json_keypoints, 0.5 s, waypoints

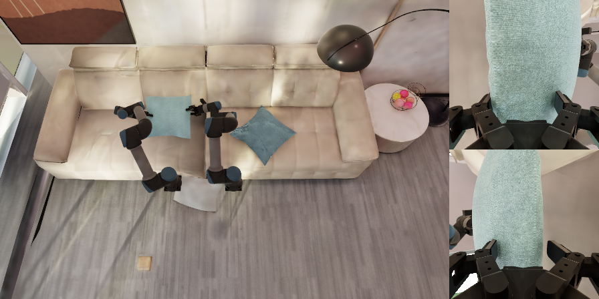R 619 135 552, 1 93 -38, 1 -38 -93, 65. L 554 459 564, 1 -89 -45, -2 -45 89, 73. Camera -914 -184 2895, 44 0 -90, 0 -100 0
{"right": {"points": [617.4, 23.5, 596.8, 618.9, 150.7, 590.9, 619.6, 118.6, 512.1]}, "left": {"points": [552.7, 566.8, 617.4, 552.9, 438.6, 605.3, 555.0, 480.2, 522.2]}}

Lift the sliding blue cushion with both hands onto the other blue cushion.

{"right": {"points": [587.4, -6.5, 612.4, 594.9, 118.4, 603.6, 594.2, 92.0, 535.0]}, "left": {"points": [558.6, 529.4, 634.3, 551.4, 406.2, 612.3, 554.9, 439.0, 547.5]}}
